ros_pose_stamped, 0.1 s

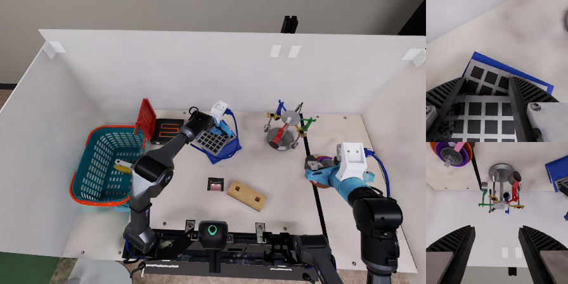R 208 -285 483, 78 -2 -63, 1 100 -2, 63. L 475 24 247, 47 -29 -83, -53 -85 0, 55. Camera -89 29 1077, 50 3 -86, 4 -100 -1
right_pose: {position: {x: 0.2081, y: -0.2855, z: 0.4825}, orientation: {x: 0.000, y: 0.903, z: -0.009, w: 0.429}}
right_gripper: {position: 0.0633}
left_pose: {position: {x: 0.4750, y: 0.0239, z: 0.2469}, orientation: {x: 0.921, y: -0.261, z: 0.279, w: 0.081}}
left_gripper: {position: 0.0546}

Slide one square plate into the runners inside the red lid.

right_pose: {position: {x: 0.2078, y: -0.2852, z: 0.4828}, orientation: {x: -0.001, y: 0.903, z: -0.009, w: 0.430}}
right_gripper: {position: 0.0640}
left_pose: {position: {x: 0.4747, y: 0.0240, z: 0.2468}, orientation: {x: 0.921, y: -0.262, z: 0.278, w: 0.081}}
left_gripper: {position: 0.0555}
